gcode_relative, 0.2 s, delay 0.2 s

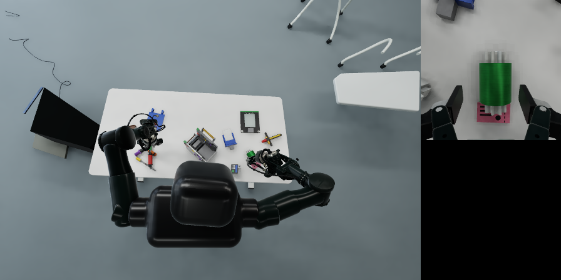R 317 -307 67, 28 18 -94, 52 -86 -1, 68. L 362 301 88, -1 21 -98, 12 -97 -21, 34. Camera 10 -45 1283, 31 0 -95, 2 -100 1

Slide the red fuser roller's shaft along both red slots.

T1 G91 G1 X-1.0 Y-0.2 Z-1.0
T2 G91 G1 X-1.0 Y5.5 Z-2.0 A1.2 B-0.3 C0.2 S33.5
